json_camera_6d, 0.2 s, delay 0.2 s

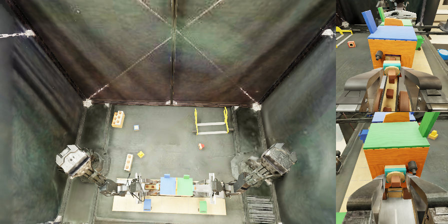R 143 407 1056, -97 7 24, 4 -90 43, 31. L -66 403 1066, 97 3 24, 8 90 -42, 30. Camera 1240, 0 -44 -90
{"right": {"position": [0.143, 0.407, 1.056], "rotation": [-0.247, -0.425, -0.871, 0.040, -0.902, 0.429], "gripper": 0.031}, "left": {"position": [-0.066, 0.403, 1.066], "rotation": [0.226, -0.430, -0.874, 0.079, 0.902, -0.424], "gripper": 0.030}}

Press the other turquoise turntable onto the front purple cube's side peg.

{"right": {"position": [0.141, 0.409, 1.054], "rotation": [-0.245, -0.423, -0.872, 0.030, -0.902, 0.430], "gripper": 0.000}, "left": {"position": [-0.061, 0.392, 1.057], "rotation": [0.201, -0.448, -0.871, 0.105, 0.894, -0.435], "gripper": 0.000}}
